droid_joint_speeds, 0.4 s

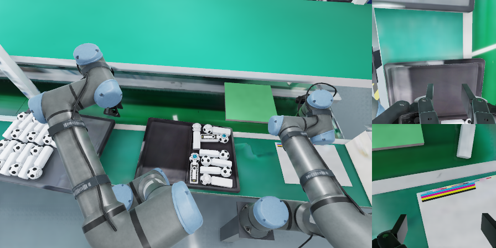R joints -90 -72 -125 -58 77 6, 406 -500 226, 24 -23 -94, -18 -97 19, 87. L joints -55 -59 -105 -100 87 307, 320 347 378, 10 0 -99, 99 -5 10, 37. Camera -181 36 1039, 57 2 -82, 7 -100 2

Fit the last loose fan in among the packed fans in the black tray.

[0.02, 0.01, 0.00, 0.00, -0.02, 0.02, 0.01, 0.00, 0.00, 0.00, 0.00, 0.00, 0.00, 0.59]
